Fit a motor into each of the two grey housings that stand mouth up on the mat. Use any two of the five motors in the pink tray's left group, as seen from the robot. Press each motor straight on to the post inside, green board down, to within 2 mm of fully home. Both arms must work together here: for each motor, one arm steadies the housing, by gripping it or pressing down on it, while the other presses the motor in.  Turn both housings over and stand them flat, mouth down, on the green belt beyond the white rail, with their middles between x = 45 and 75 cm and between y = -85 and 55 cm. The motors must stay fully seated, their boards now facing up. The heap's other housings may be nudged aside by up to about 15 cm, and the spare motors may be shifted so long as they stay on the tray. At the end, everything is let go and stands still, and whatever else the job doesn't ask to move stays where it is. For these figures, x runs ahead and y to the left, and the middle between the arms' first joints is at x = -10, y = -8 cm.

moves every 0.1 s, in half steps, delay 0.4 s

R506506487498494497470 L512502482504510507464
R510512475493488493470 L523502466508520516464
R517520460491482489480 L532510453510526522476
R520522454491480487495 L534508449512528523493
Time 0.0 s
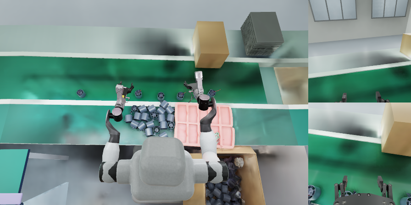C571 R565786387488559580599501514071e584776261 L452786385514527595599502485071e432779243

R527528449489478483500 L535510447511528521500
R521528448487476484500 L534510449511528521500
R526526448487478484500 L533510452512528523500
R523526447487478484500 L532510453512528523500
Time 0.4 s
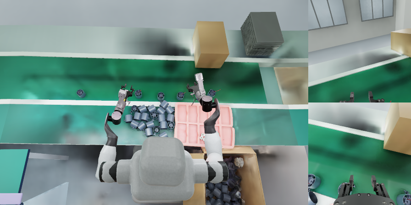C571 R568789380483564575597496525042e593773258 L458786377527522594594517469035e425776238

R523526447489476486500e579442478 L530510454514528522500
R523526447489476486500e575436480 L530508454516530521500
R528528448488478482500 L528510455516530518500
R523528447487478484500 L527512457516528518500
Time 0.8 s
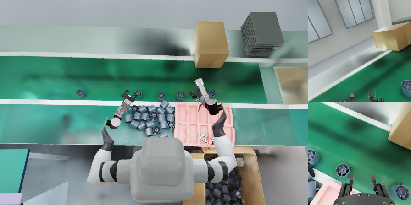C571 R572795370478572566590489542041e608766252 L465787368542519589582535454035e417772233

R523526447487476484500 L527512457516526518500
R526526448487476484500 L528510458518526517500
R526526448487476484500 L526510459520528516500
R526528448487478484500 L524510460520528516500
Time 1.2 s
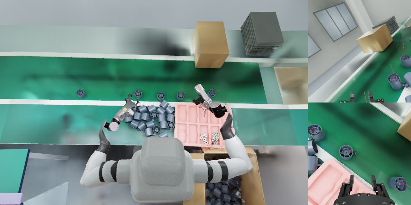C571 R576800359475579555580485558041e620754249 L471788359558514580565552444035e410767231

R525526446489478486500 L523508461521526515500
R525526446489476486500 L525506462523526514500
R525526446487476484500 L525508462523528514500
R522526445487478484500 L524506463522528512500
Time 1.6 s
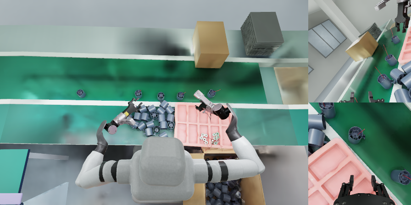C571 R581805349475586544568483572041e628743247 L477789350571511569546567442035e406764231

R519522445489478486500 L522504464524526511500
R518522443489476486500 L525504465525526510500
R519520440487476484500 L527504464526526507500
R516520440487476484500 L527502464525524505500
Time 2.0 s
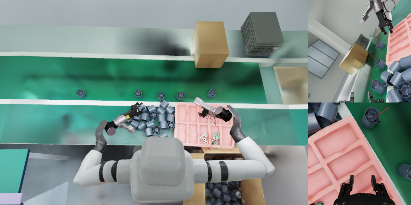C571 R585810338478592532553484583041e633734245 L483790342583507555527581448035e405764233

R514518441489476486500 L527502464525524505500
R514516441487478487500 L528502463527526504500
R513514439487478487500 L527502464527526501500e505506526
R510512441489476486500 L525500465526524500500e499500527
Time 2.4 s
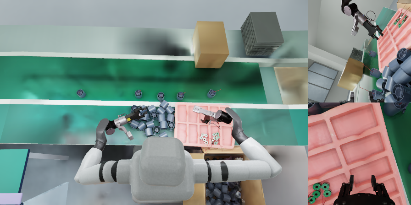C571 R589814326483596521536486592041e635726245 L488791333592504539512591461035e406765236

R505508463493486493500 L515502476514516503500
R503508467494488494500 L516500480513512501500
R507508462493486490500 L519500474517516501500
R506508461492486491500 L520498475516514499500e484486527
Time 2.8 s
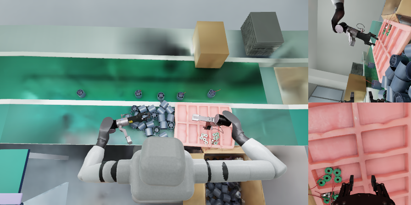C571 R592817314490599511519491598041e636720245 L494792325598501521504598478035e408767239

R502504477495492496500 L510498489509508499500e469474530
R502504482496494498500 L506506484507510503500
R504504481495492496500 L509504485508508502500
R504504481497492495500 L510502486507508500500e483482521
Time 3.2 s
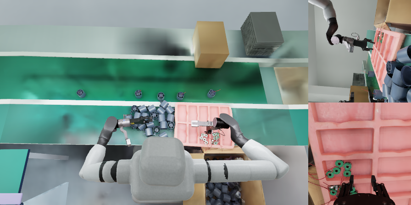C571 R593819307495600505510495599041e637718245 L498792320599499512503599489035e408767242

R501504483498494497500 L508500487507508500500e477478527
R502504484495494496500 L504504488508508502500
R502504484495494496500 L507504488508506502500
R500502486498494497500 L508502490506506501500
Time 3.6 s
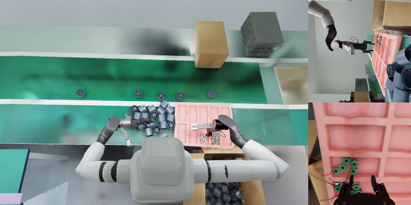C571 R593819304497600503505497600041e637717245 L499792317600499506501600494035e405764246

R501502490 L507500493e484482520
R501502494 L503498498e483482518
L498502497
hold
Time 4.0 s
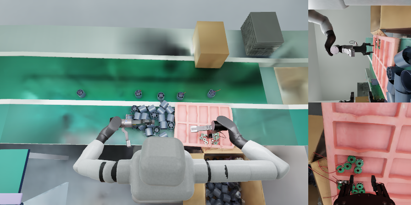C571 R594820301500600500501500600041e637717245 L500793315600500501500600499035e403762250

hold
hold
R500502496500514500489
R499504491500530500489
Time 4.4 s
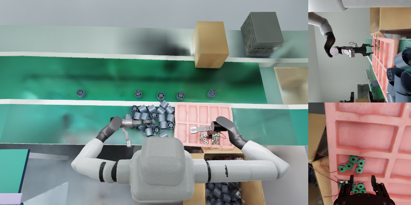C571 R594820300500600500500500600041e637717245 L501793314600500500500600499035e401760251

R498504489500534500492
R498504489500534500500
R498506489500534500500
R498506489500536500500
R498506489500536500500
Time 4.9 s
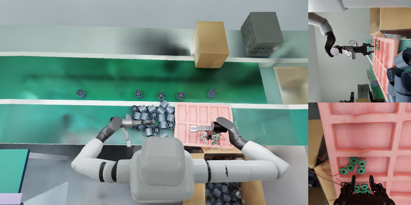C571 R594821299500600500517500598031e637716244 L501793314600500500500600499035e401760251

R498506489500534500500
R498506489500534500500
R498504489500534500500
R498506489500534500500
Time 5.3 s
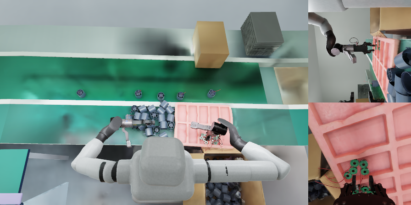C571 R593822297500600500543500590030e637716244 L501793314600500500500600499035e401760251

R498506489500534500500
R497506488500534500500
R499506487500534500500
R497508485498536501500e501494502
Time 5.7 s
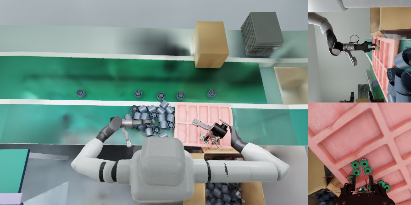C571 R593823295500600500565500576030e637717242 L501793314600500500500600499035e401760251

R499508487498536501500e502486511
R505506492501528497500
R502508492501524497500
R499512491500514500500
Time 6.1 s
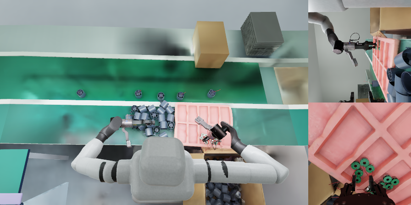C571 R591824292499600499583501556030e637719240 L501793314600500500500600499035e401760251

R498514497e499504503
R500512500e500502507
R502510503
R502510506
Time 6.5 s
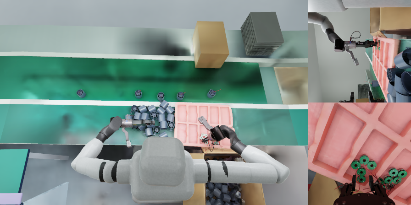C571 R592826290500600500591500542030e637718240 L501793314600500500500600499035e401760251

R499510503
R499508503
R501504502
Re500494507
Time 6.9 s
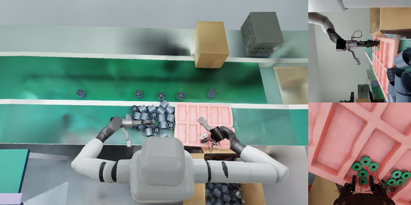C571 R592828290500600500591500541030e636720240 L501793314600500500500600499035e401760251

hold
hold
hold
hold
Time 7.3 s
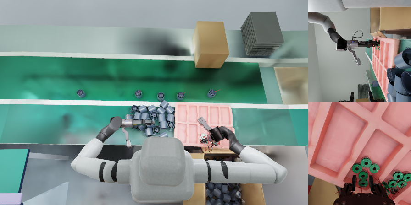C571 R592830290500600500591500541030e636721240 L501793314600500500500600499035e401760251

hold
hold
hold
hold
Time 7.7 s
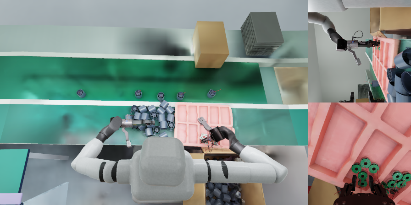C571 R592829290500600500591500541030e636721240 L501793314600500500500600499035e401760251

hold
R497500499
R497502499
R500504500
R500504500
R500504500
Re501496509
